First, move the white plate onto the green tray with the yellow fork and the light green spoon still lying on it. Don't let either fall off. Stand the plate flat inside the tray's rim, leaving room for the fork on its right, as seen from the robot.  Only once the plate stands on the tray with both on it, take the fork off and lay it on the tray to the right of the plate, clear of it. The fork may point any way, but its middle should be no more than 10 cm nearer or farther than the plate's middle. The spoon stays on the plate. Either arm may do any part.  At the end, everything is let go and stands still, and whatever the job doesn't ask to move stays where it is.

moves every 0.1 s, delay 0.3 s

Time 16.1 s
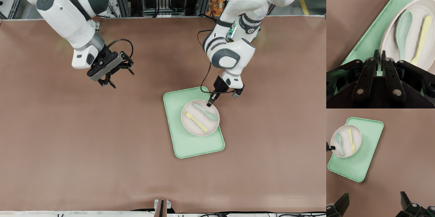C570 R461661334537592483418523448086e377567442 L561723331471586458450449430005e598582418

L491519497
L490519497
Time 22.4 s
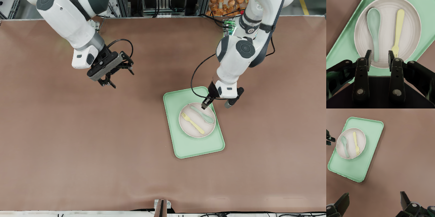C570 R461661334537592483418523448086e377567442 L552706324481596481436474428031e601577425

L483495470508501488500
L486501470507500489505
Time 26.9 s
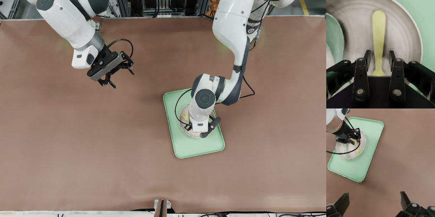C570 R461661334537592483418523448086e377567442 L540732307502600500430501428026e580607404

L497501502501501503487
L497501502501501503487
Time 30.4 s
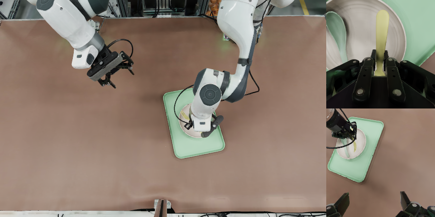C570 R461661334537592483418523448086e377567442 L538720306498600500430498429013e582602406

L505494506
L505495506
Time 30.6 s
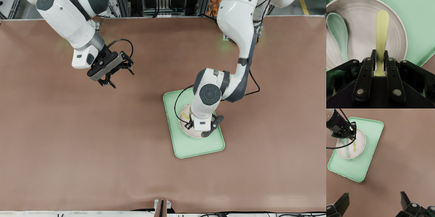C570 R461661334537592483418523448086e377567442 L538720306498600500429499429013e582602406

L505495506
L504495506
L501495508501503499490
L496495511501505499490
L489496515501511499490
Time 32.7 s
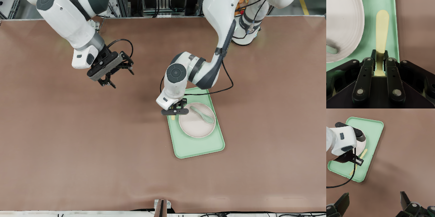C570 R461661334537592483418523448086e377567442 L513723329501600502400501497013e577601413

L495512494
L494505494500500502514
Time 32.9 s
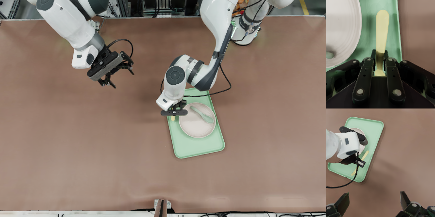C570 R461661334537592483418523448086e377567442 L514729330502600501400502499013e576603412

L493503494500500503510
L493503494500500503510
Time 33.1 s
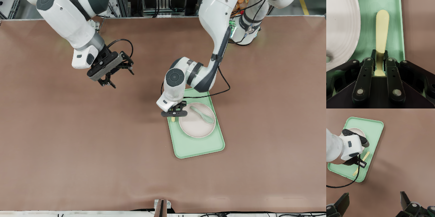C570 R461661334537592483418523448086e377567442 L514732330502600501400502499013e575605412

L493502494
L493502494
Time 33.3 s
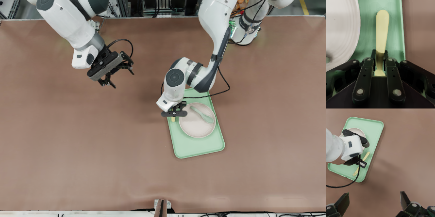C570 R461661334537592483418523448086e377567442 L514732330502600501400502499017e575605412

L493502494
L493502495
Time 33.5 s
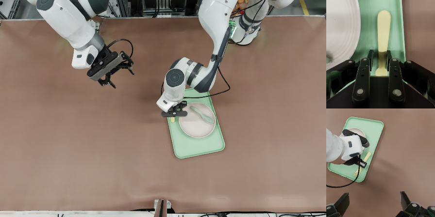C570 R461661334537592483418523448086e377567442 L514732330502600501400502499024e575605412

L492502495
L493503495
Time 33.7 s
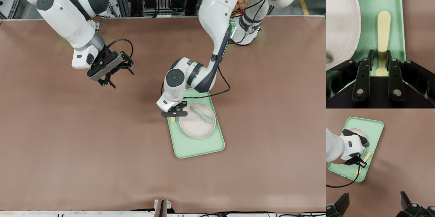C570 R461661334537592483418523448086e377567442 L514732330502600501400502499023e575605412

L494502496
L494503496
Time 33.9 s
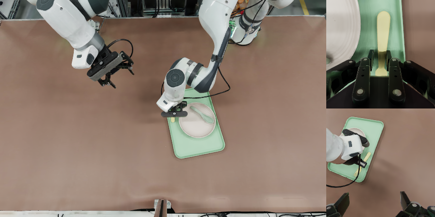C570 R461661334537592483418523448086e377567442 L514732329502600501400502499023e575605412

L494494496
L494485496
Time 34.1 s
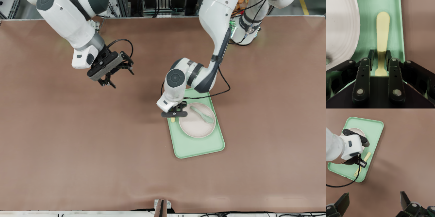C570 R461661334537592483418523448086e377567442 L514732329501600501400501499023e575605411

L495468499
L498453502
L505440516501500500521
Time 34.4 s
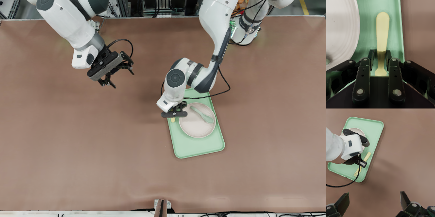C570 R461661334537592483418523448086e377567442 L514732329501600501400501499023e575605411

L512432528501500499521
L519430540500500499540
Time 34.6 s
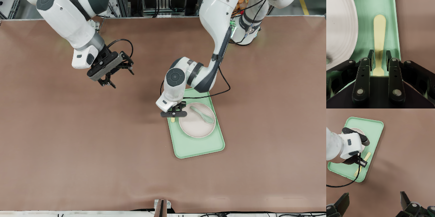C570 R461661334537592483418523448086e377567442 L513730328500600500400500499023e576604411

L523432550500499498527
L525438551501498498535
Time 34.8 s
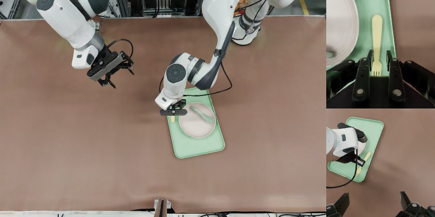C570 R461661334537592483418523448086e377567442 L512723328499600500400499499024e577601413

L525445549501497498524e544454534
L522458538501497499520
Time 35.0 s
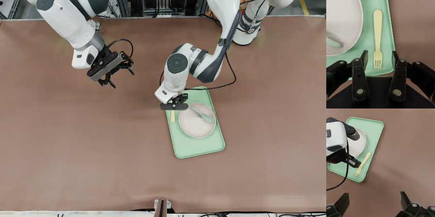C570 R461661334537592483418523448086e377567442 L513710333499600500400499501050e582593418

L518468530500497499508
L513482520500497499506
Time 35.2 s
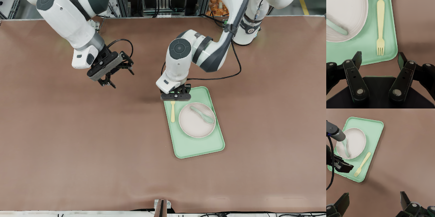C570 R461661334537592483418523448086e377567442 L515700339499600500400499502072e587586423

L509492513
L505499509
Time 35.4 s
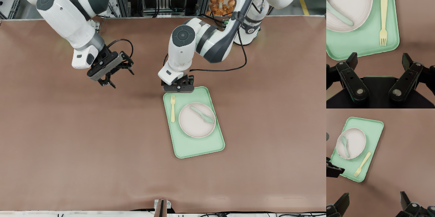C570 R461661334537592483418523448086e377567442 L517693344499600500400499501083e592581427

L504501506
L502500505
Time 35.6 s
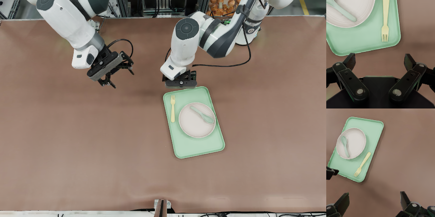C570 R461661334537592483418523448086e377567442 L519690346499600500400499501086e595578428

L502499504
L501498503
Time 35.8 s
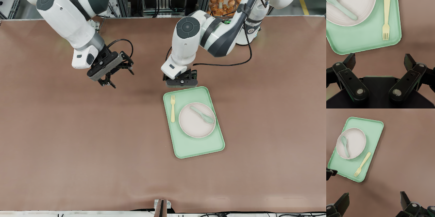C570 R461661334537592483418523448086e377567442 L519690347499600501400499501086e596578429

L501498503
L501498503
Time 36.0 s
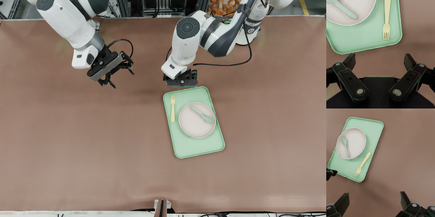C570 R461661334537592483418523448086e377567442 L520691347499600501400499501086e596578429

L501498503
L501498503
L501498503
L501498503
L502498502
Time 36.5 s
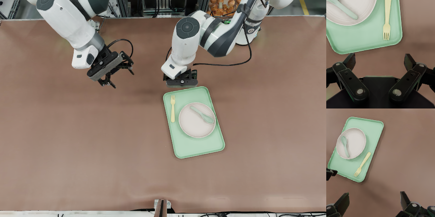C570 R461661334537592483418523448086e377567442 L520691348499600501400499500086e596578429

L502499502
L502499501
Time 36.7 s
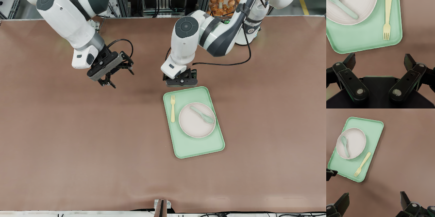C570 R461661334537592483418523448086e377567442 L519691348500600500400500499086e596578429

hold
hold
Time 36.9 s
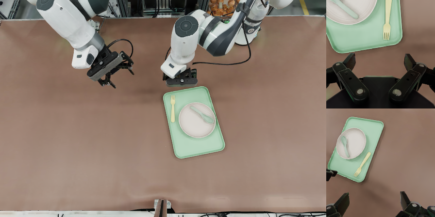C570 R461661334537592483418523448086e377567442 L519691348500600500400500499086e596578429

hold
hold
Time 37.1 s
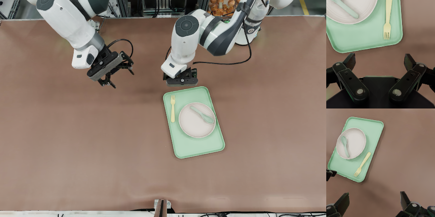C570 R461661334537592483418523448086e377567442 L520690348500600500400500499086e596578429

hold
hold
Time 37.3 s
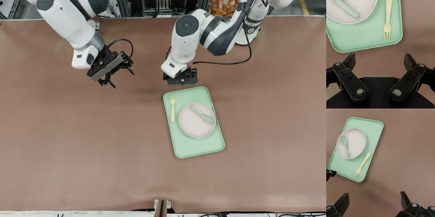C570 R461661334537592483418523448086e377567442 L520690348500600500400500499086e596578429

hold
hold
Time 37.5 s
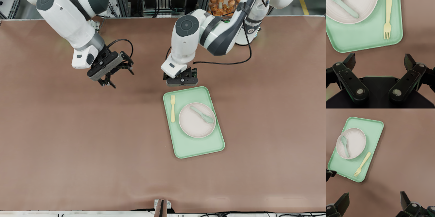C570 R461661334537592483418523448086e377567442 L520690348500600500400500499086e596578429

hold
hold
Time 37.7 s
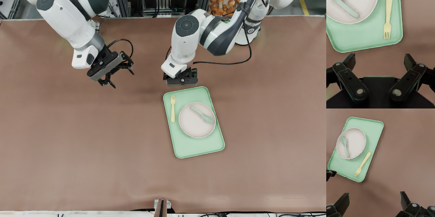C570 R461661334537592483418523448086e377567442 L520690348500600500400500499086e596578429

hold
hold
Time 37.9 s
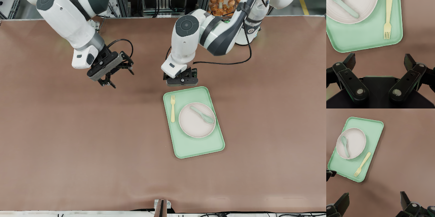C570 R461661334537592483418523448086e377567442 L520690348500600500400500499086e596578429

hold
hold
